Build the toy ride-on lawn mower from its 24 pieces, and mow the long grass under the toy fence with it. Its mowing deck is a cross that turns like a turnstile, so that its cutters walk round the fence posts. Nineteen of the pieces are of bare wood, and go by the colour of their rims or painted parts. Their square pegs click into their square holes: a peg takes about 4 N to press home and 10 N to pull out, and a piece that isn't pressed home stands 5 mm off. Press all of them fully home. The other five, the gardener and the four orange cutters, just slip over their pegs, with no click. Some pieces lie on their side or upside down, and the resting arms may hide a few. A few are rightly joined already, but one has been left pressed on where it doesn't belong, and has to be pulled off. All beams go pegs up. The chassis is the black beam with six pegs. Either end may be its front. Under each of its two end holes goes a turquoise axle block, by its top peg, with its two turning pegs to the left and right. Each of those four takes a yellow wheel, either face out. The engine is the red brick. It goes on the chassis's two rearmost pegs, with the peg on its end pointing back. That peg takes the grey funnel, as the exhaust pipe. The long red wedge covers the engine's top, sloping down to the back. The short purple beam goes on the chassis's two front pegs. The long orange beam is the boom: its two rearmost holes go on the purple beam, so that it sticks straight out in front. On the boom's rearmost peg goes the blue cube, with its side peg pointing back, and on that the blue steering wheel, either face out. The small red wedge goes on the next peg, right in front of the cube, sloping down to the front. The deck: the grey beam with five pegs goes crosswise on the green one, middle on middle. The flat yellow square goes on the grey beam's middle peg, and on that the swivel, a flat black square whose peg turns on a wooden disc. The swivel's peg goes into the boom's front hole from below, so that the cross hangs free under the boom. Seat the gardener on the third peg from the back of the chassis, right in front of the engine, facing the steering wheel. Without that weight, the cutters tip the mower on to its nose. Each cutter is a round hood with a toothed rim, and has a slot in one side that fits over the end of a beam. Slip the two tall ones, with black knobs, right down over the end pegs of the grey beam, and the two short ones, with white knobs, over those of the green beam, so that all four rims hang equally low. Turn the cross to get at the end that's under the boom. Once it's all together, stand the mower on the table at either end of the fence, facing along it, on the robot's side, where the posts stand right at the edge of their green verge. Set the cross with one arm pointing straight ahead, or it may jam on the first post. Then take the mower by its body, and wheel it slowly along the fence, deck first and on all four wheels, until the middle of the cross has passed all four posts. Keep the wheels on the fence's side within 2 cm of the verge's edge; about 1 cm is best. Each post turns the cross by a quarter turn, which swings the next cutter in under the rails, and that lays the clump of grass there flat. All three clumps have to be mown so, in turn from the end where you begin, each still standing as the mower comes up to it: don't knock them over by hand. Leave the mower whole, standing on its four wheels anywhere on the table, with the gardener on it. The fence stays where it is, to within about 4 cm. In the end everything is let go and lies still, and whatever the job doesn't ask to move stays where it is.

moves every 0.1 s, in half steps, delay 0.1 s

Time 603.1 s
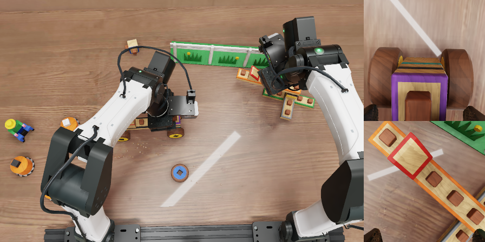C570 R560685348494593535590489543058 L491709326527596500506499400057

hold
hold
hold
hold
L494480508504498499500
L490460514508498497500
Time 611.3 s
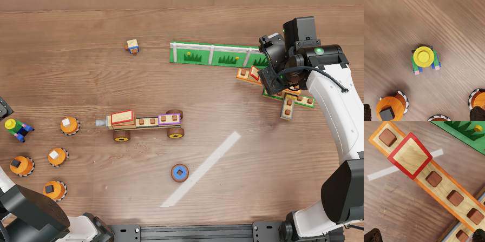C570 R560685348494593535590489543058 L384675316473592529574500568066

L505484502506504504500
L505490502
hold
L503504501
L503504501
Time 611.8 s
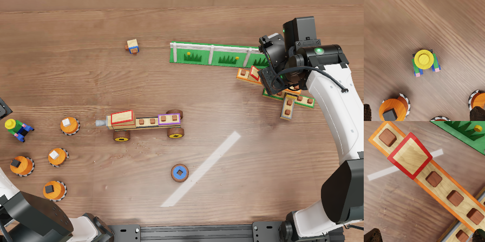C570 R560685348494593535590489543058 L385673315471591531575501567066

hold
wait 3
L492522507492492488500
L485544511484484478500
L477562520479476469500
L471564527479470469500
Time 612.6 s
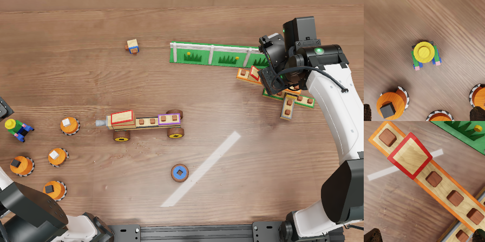C570 R560685348494593535590489543058 L384679316480596522572500570066

L471556527480468473500
L471548527483470476500
L478534522488476483500
L481530519489478487500
L482526517490480489500
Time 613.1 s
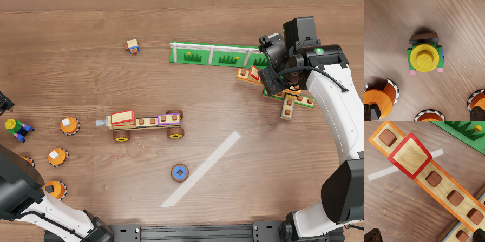C570 R560685348494593535590489543058 L381690319493600506561499579066

L482526517492480488500
L486526513492484490500
L489522512496488493500
L491520510497490497500
L492518507499492496500
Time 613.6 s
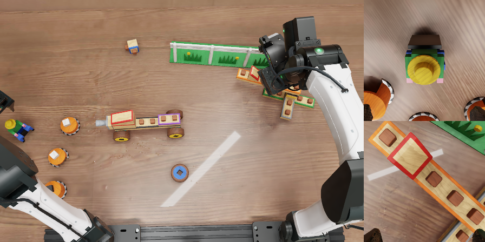C570 R560685348494593535590489543058 L380695321498600500556501583066

L494522506499492496500
L495524504497494497500
L496524506497494497500
L496522501496494495500
L496522499496494495500
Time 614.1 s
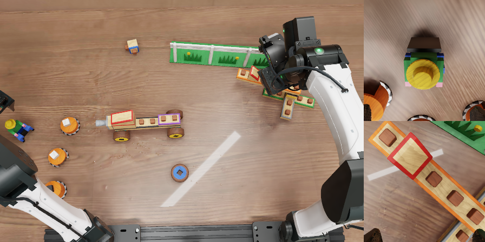C570 R560685348494593535590489543058 L379696321498600500554501584066

L498520501497496497500
L498518501497496497500
L498518501496496495500
L499516498496496495500
L500508500
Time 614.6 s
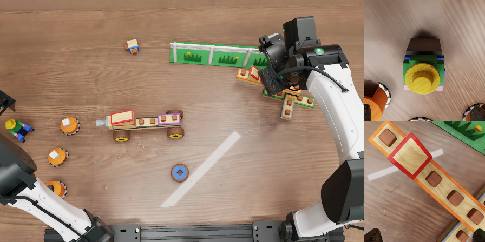C570 R560685348494593535590489543058 L379698321500600499554501584066

L499496503
L497494503
L497494503
L497494503
L497494503
L497494503
hold
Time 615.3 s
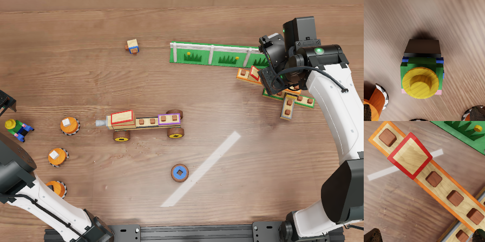C570 R560685348494593535590489543058 L379698322500600500553500585066

hold
hold
hold
L506478494510508509500
L511452488518516517500
L522426478524524526500
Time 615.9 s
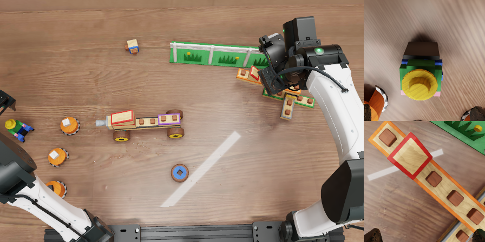C570 R560685348494593535590489543058 L379698322498600502554500584066

L526400478528530533500
L528398476529534535500
L528410471524534534500
L528426469519532532500
L526432472517530532500
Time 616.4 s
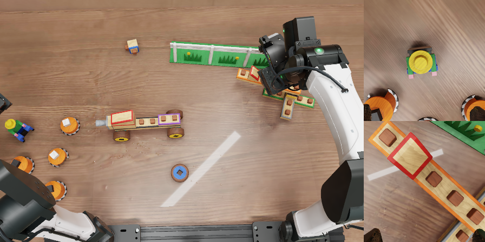C570 R560685348494593535590489543058 L382678318478594524568497574066

L520456478510522522500
L514480485502514512500
L509500490498510505500
L508508491497506503500
L508508491497506503500
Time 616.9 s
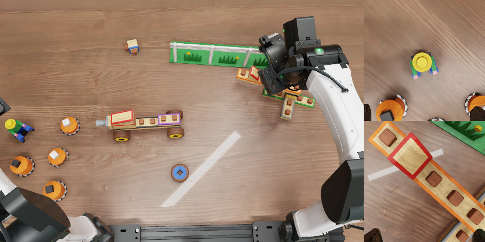C570 R560685348494593535590489543058 L384672317472591531573499568066

L508508491
L504500494
L502494495
L501492497
L502496499
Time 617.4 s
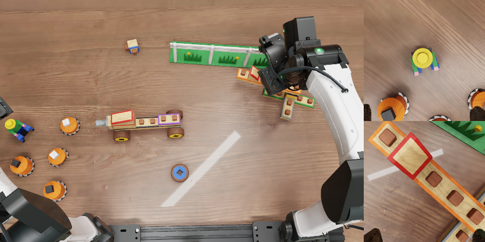C570 R560685348494593535590489543058 L385673316472591531575500566066

hold
hold
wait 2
L491522505492490490500
L484544510486482477500
L476562517479476469500
